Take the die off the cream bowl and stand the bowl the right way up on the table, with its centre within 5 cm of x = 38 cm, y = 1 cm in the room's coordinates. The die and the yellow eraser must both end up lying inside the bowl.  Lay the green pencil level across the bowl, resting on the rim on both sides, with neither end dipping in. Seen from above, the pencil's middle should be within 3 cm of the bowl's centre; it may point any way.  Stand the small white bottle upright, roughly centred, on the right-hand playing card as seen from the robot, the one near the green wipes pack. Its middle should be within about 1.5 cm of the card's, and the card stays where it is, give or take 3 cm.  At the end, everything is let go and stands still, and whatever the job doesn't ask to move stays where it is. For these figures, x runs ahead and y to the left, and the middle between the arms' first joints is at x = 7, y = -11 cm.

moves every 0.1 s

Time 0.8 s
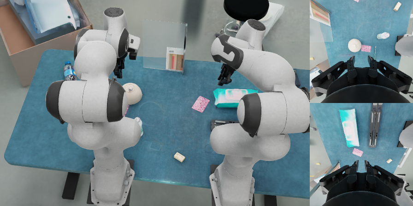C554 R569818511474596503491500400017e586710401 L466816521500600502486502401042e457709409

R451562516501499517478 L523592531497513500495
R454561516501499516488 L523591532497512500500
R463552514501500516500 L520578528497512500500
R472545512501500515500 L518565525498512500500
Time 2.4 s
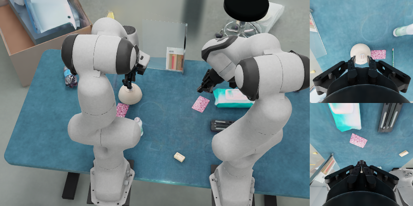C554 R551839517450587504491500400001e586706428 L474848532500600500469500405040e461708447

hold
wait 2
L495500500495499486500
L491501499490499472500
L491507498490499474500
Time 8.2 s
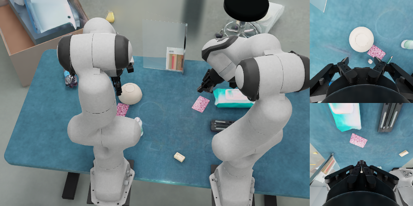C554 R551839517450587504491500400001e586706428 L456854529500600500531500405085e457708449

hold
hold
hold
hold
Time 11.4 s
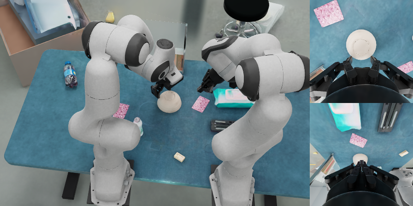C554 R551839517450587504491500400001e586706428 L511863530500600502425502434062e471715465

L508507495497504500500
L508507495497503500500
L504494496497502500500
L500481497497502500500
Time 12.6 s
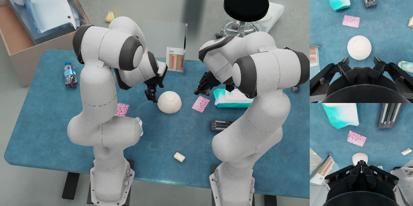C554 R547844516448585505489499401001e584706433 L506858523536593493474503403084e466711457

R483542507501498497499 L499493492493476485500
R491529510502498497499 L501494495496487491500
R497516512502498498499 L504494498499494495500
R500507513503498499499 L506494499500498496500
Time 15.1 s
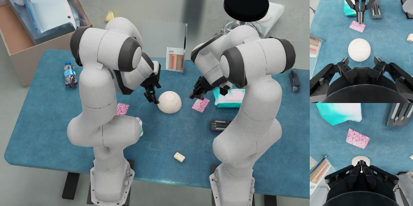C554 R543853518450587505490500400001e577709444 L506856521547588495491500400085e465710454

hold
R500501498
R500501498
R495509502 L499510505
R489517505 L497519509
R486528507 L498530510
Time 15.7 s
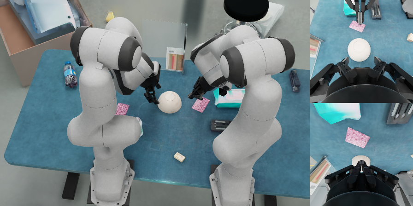C554 R542853518449586506489500401001e576709445 L506857521547588495490500400085e465710456

R486537509 L499538511
R489541510500498498499 L502540511
R492541511500498497499 L504539510
R495536510500498497499 L506532510
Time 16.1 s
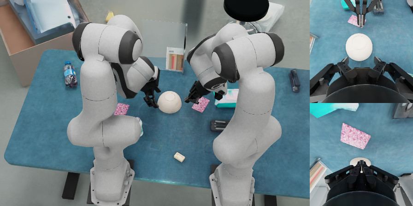C554 R538862518449586505489499401001e571712453 L506865521548588495490499400085e464714465

R496530510501498498499 L506526509
R497523510 L505520509
R498518509 L503516509
R499515508 L502514508
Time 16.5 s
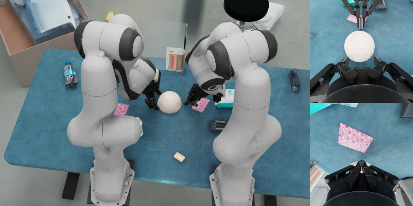C554 R538866518449586505489499401001e568715458 L507870521548588494490499400085e464717470

R499513507 L501514508
R499513507 L501514507
R499514507 L501514507
R499513507 L501512507
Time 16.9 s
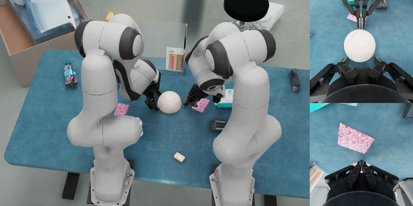C554 R537868519449586505489499401001e568715459 L507871521548588495490499400085e464718472

R499511506 L501510507
R500510506 L501509507
R500509506 L501508507
R500508506 L500508506
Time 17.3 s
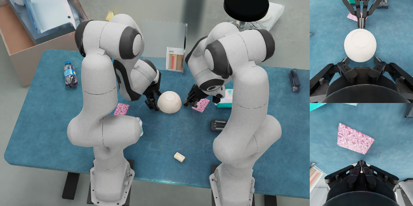C554 R537868519449586505490499401001e567716460 L507872522548588495491499400085e464718473

R500508506 L501507505
R500507506 L501506503
R500506504 L500506503
R501505504 L500506503
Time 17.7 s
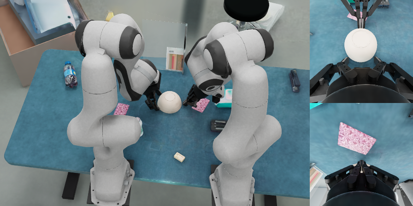C554 R537869519450586505490500400001e567716461 L507872522547588495491500400085e464718473

R501505504 L500506503
R499501503 L501502503
R498497503 L502498502
R495497503 L506498502
R492497503 L509498501
R488498503 L513498501
R486499503 L517498500
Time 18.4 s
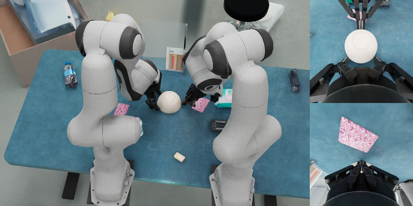C554 R535869520450586505492501400001e566716460 L508872523547588496490501400085e465718473

R484499502 L520499499
R479499502 L523499496
R480496502498501500499 L523497496498500498500
R480492501497501499499 L523496495497500496500
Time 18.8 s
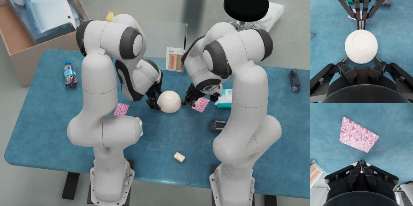C554 R535869521452587506491502400001e566716460 L508872523546589497491502400085e465718473

R480486500497501498499 L522493494497500493500
R480481499497500497499 L522490494496501490500
R481474495497500497499 L522487491496502487500
R481467492497500498499 L522485489495503485500
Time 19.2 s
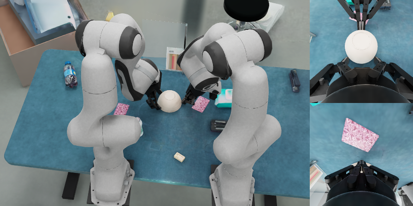C554 R536868521457590505492501400001e566715458 L509871523549587497492501400085e464718473

R482462486496500497499 L524483484495504483500
R484459481496500497499 L526482481495505482500
R486458476497500496499 L529482477496505481500
R488459472497500495499 L531483473496504480500
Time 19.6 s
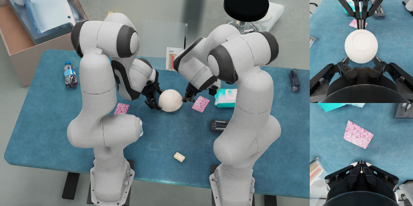C554 R536861519464593502493500400001e569712451 L510870521560580495491501400085e461718474

R489462469497500494499 L533483470496504480500
R490465468496501493499 L534484470496503481500
R490469469497502492499 L534484471497503481500
R489472470497502492499 L533484473497503481500
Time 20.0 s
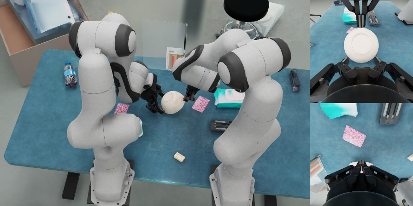C554 R537853514473596501493499400001e575708441 L514869516570571494491501400085e459719475

R486477471497502492499 L530484475497503482500
R484481473497502492499 L528484477497503482500
R482486476496502491499 L524484482498502482500
R481490479495502491499 L522485485497502482500
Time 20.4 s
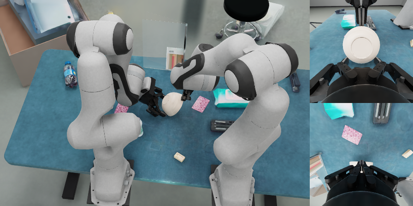C554 R533847510480598502493500400001e578707433 L516869513578563493490502400085e457721477

R477495485496502490499 L516489488497501485500
R473499490496502490499 L510492491497501488500
R472502492496502489499 L505498493497501492500
R473505493495503489499 L500502494497501496500
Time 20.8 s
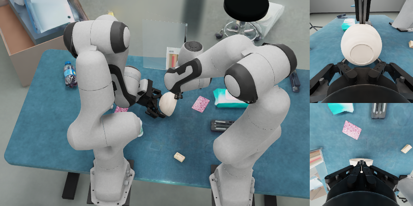C554 R525843510487599503493502400001e577706432 L516869511582558494491501400085e454722480

R481509494495503490499 L494502495498501497500
R488512496495503491499 L487500496498501497500
R495513496495503492499 L475495498499502497500
R499513495496503493499 L463491499499502497500
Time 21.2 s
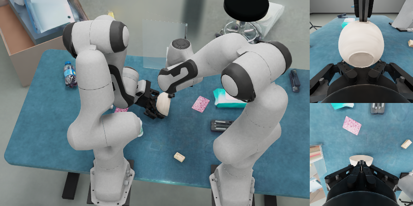C554 R518842511492600503493502400001e574707434 L513870511582557493492501400085e453723480

R501514494496503493499 L454486501499502498500
R502514492496502493499 L451481501
R504515492495502493499 L460479499499501499483
R504515492495502493499 L472476496498501499483
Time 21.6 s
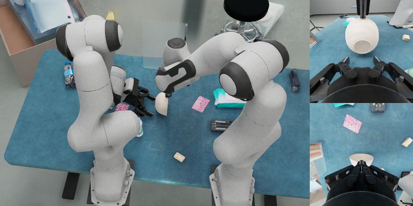C554 R516842511493600502493502400001e573707435 L500869514582556495492503400077e448722479

R502515493495502492499 L486479492497502499467
R499515493496503492499 L495481489496502499476
R493513495496503493499 L498485487496502499484
R489511496497503494499 L499487487496502499493
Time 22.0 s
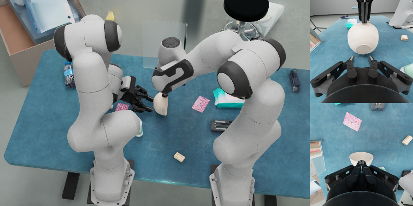C554 R512842511496600502492501400001e571708437 L498867515583556495492503400048e448721476

R499500490497503494499 L493488487496502499500
R508486487497504494499 L488488488496502499500
R517486466496508490499 L483489492
R522491446496513487499 L481490494
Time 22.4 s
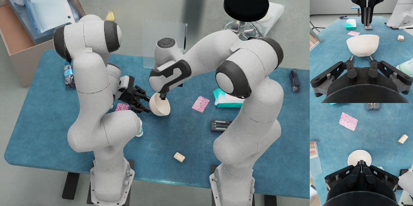C554 R511843507500600497489497401001e571708437 L496866514583556493490502400048e447720475

R524500428496516484499 L480491495
R528507418496517482499 L480492496
R531511416497518481540 L481492497
R533511418497518481540 L481492498
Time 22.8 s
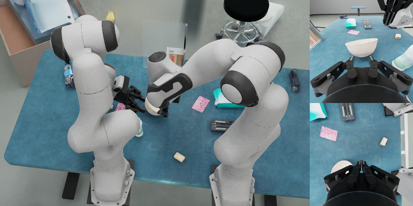C554 R514846484513599490474493404009e572707430 L490866513582556493490501400048e445720475

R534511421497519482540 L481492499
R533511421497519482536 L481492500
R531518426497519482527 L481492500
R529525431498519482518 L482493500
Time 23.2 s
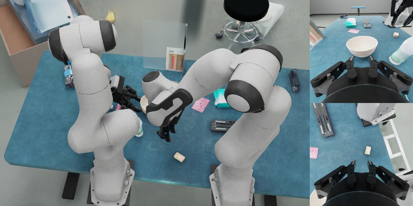C554 R520852461526595482458494409046e571707426 L485866513582556493490502400048e444720474

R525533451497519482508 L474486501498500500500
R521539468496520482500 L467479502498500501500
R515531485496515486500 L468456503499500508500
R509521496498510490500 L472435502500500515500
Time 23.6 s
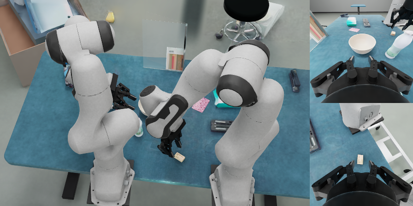C554 R525861450535590473445497416050e565708432 L476862515580559493490501400048e444717469

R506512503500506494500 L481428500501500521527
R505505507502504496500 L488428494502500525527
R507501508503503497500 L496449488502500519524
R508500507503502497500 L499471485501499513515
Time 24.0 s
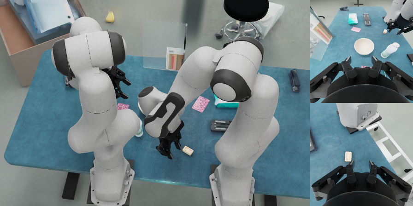C554 R524863450536589471443497418050e562710437 L472843518568573494490501401072e454708448

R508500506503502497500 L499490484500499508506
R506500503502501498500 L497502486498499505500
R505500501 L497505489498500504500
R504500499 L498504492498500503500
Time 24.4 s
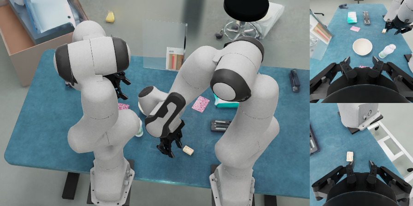C554 R525863451537589473441500419050e562710437 L472842515566575494490501400075e457707442

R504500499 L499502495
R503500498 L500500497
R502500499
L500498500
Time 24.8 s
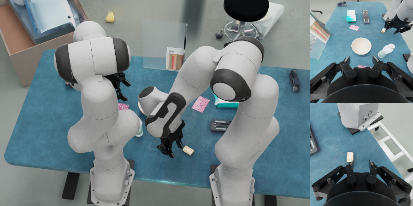C554 R526863451538588473441500419050e562710437 L472842514564576493490500400075e457707442

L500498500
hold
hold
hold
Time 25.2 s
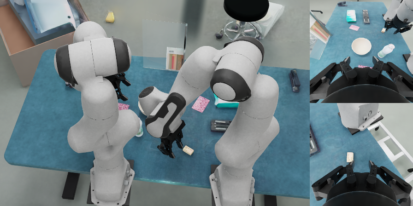C554 R526863451538588473441500419050e562710437 L472842514564576494490500400075e457707441

hold
hold
L486500503497489508465
L473499505493477515465
L450497508491468521469
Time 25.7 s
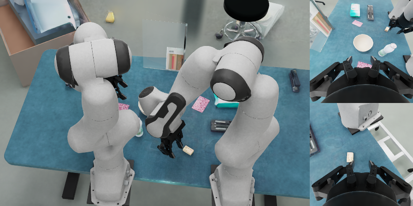C554 R526863451538588473441500419050e562710437 L467843516558582498504495400057e458706439

L434494509490464524478
R501489500 L420492510490463525487
R502478501 L413492510490462525500
R513484511 L412493510490461525500
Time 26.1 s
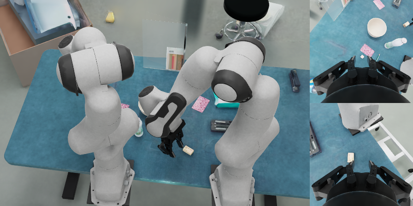C554 R526861452539588473441501419050e563709436 L443841518532594506542491410040e461706433

R523492520499499500500 L414495511490461524500
R528503523499498501500 L429496512490461524500
R531511523498497500500 L442498513489461523500
R521511515498497501500 L466501511492473516500
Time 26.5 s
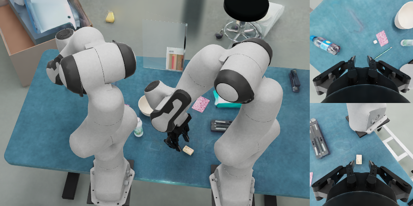C554 R534860458540588474442502419050e566708435 L421838519504600503575499434040e462706434

R509509508498498502500 L484504510495484508500
R500507502498498503500 L493506508498493502500
R497506501499498503500 L495507505499496499500
R497506501499498503500 L495507504
